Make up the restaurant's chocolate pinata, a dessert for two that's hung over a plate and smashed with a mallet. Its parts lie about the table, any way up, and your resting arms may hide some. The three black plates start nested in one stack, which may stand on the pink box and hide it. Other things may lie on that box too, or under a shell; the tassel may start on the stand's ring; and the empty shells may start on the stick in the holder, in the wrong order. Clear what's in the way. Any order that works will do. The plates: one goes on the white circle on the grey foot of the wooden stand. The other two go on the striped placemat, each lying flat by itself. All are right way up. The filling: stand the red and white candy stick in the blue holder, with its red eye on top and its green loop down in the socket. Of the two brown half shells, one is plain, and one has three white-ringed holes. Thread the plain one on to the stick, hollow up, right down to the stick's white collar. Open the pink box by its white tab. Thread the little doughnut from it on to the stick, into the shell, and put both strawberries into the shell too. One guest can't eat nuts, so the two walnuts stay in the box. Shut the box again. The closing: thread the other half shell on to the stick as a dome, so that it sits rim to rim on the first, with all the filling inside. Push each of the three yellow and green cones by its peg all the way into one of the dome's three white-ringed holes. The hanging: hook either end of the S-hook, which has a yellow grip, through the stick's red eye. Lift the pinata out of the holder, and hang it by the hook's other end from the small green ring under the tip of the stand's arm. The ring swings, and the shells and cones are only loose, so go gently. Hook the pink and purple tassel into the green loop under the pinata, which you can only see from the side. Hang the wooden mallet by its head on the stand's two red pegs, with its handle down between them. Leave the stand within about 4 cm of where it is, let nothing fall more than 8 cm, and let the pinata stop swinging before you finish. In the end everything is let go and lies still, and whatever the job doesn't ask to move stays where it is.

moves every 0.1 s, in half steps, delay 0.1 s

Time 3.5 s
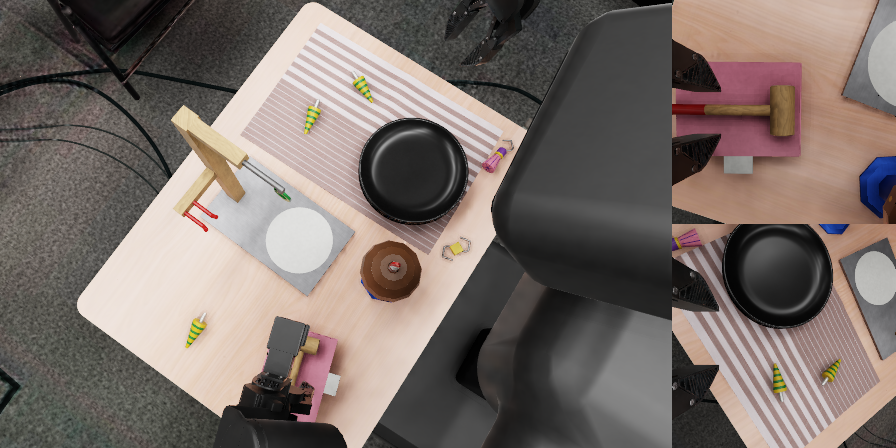C578 R553717374462591482457500590050e645621347 L482740234508599508596494473040e494638162

L508544519485502504500
L504540515494502502500
L501532507
L502528506
L499520506
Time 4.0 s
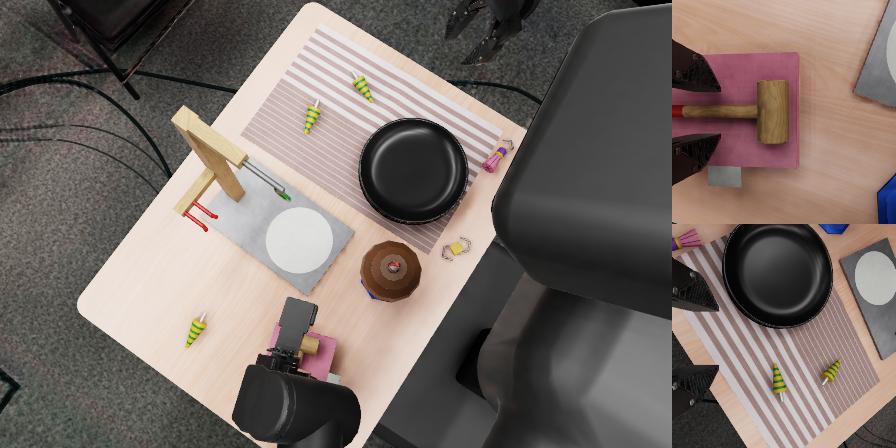C578 R553717374462591482457500590050e645621347 L483750236505600499596495472040e493647171

L501512504
L500506503
hold
hold
hold
